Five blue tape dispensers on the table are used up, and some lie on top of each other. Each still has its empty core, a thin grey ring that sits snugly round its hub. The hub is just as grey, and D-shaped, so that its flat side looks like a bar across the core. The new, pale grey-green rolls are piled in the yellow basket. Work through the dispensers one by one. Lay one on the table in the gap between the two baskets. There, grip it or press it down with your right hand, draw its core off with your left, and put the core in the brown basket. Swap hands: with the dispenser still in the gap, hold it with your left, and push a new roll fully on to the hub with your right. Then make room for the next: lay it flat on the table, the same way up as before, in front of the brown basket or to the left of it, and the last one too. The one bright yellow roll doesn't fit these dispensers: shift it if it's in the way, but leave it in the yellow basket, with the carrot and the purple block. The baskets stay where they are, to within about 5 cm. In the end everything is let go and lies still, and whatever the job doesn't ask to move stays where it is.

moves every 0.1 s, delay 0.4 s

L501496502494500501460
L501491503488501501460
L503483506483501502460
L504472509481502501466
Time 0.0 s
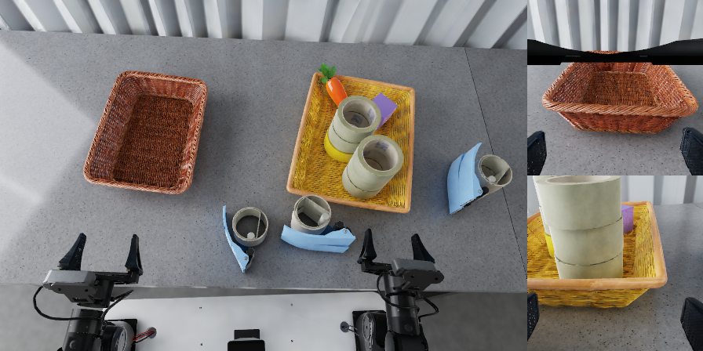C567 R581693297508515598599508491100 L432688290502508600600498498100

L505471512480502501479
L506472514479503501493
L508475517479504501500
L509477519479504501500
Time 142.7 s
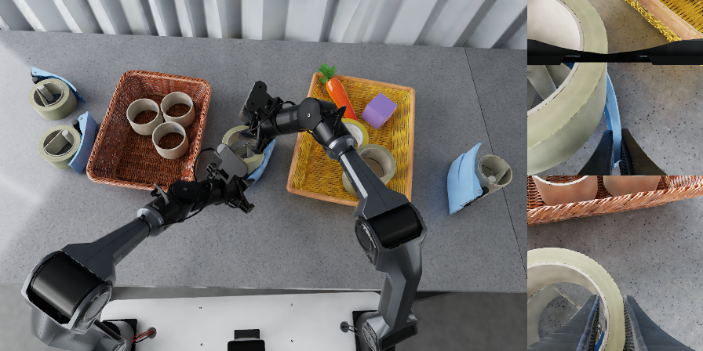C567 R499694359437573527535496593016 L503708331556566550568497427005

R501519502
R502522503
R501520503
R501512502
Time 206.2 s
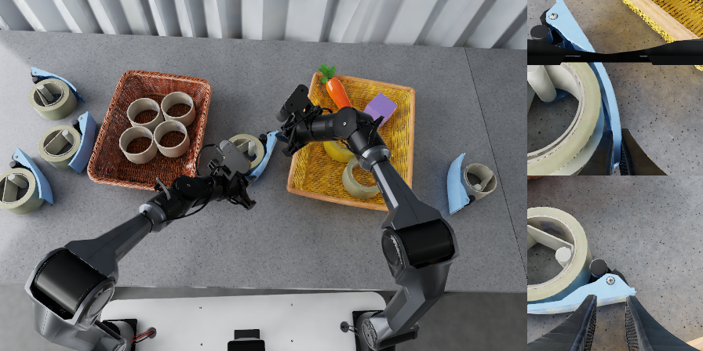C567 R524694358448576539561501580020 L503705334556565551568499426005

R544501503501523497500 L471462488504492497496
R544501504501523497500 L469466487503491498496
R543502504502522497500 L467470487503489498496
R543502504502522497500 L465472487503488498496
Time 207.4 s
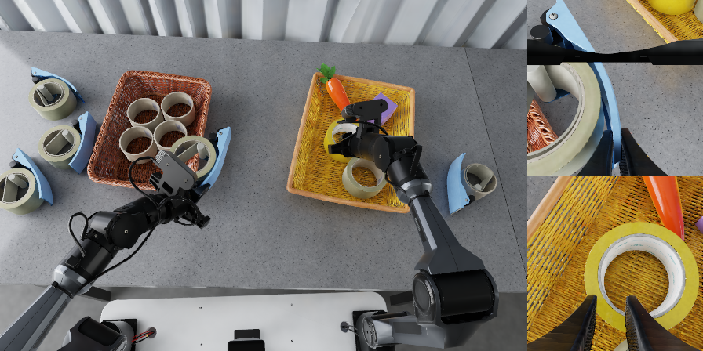C567 R563692353489581557599503515020 L476680314546563562579502439005

R540503503501517495500 L463482500507481498496
R540503503501517495500 L465484500508482498496
R540503503501516494500 L465487500508481499496
R539502502501516494500 L464489502508481499496
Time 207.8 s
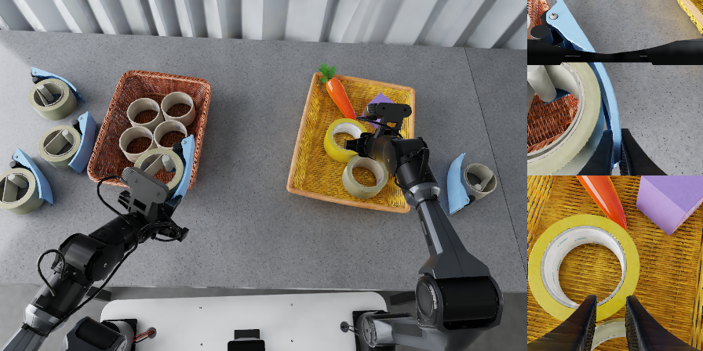C567 R574692353501581558600503494020 L464678307533565568589503454005

R539502502500515494500 L465492503507481500496
R539502503500515494500 L466496504507482501496
R539501504500515494500 L467502506507482501496
R539501505500514494500 L469507508507482502496
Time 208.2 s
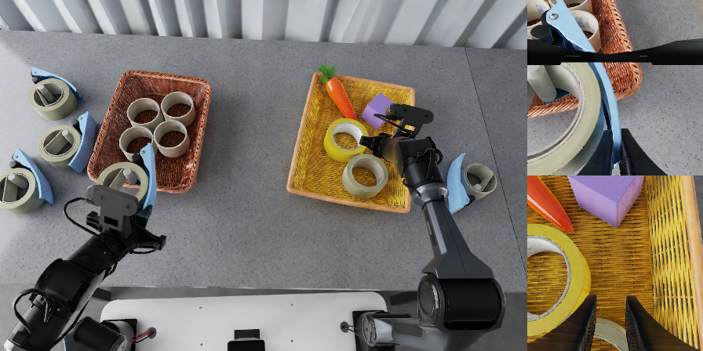C567 R585692351514582556596503472020 L450677301516566573597504475005

R538502505500514493500 L474515511506485503496
R539503505499514493500 L478521514506487504496
R538503505499513493500 L482523515505490505496
R538503505499513493500 L489525516506494504496
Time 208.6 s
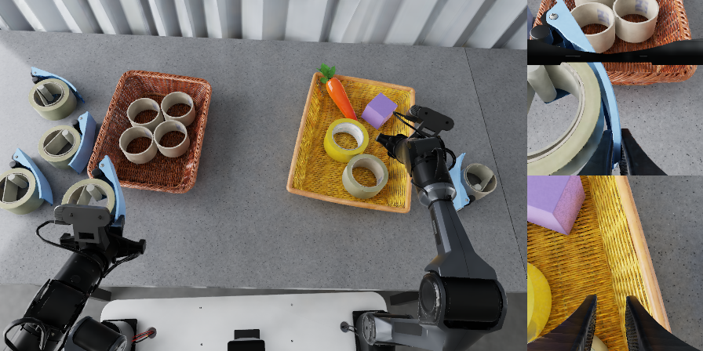C567 R596692349525582551587504451020 L436681295496566575600503502005

R538502504499513493500 L496528518505499504496
R538502504498513492500 L500530518505501505496
R538502504498512492500 L502530516503503505496
R537502503498512492500 L504529514502505505496
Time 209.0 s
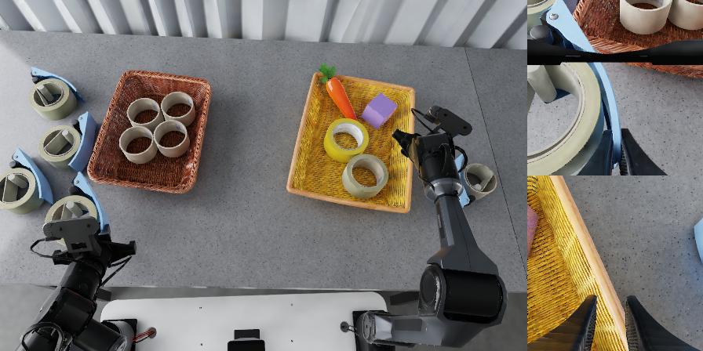C567 R606692347534583545576504435020 L427692294482567572598504521005

R537502502497511492500 L505524510501505503496
R537501502497511492500 L505519506501504502496
R534501503497509492500 L505510505501503501496
R530501503497507492500 L504504504501502500496
